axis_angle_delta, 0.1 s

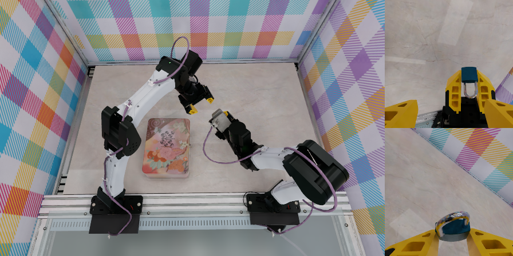R 330 -115 128, 91 30 -30, 42 -76 51, 24. L 345 -36 191, -3 -49 -87, 35 -82 45, 59. Camera -121 -3 913, 45 1 -89, -1 -100 -1

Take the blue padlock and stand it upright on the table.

right position: -0.4 -2.7 -0.6; rotation: 0.96 -0.03 -0.28 2.6; gripper: 0.0
left position: -0.2 0.8 1.6; rotation: -1.00 -0.01 -0.05 0.7; gripper: 6.0
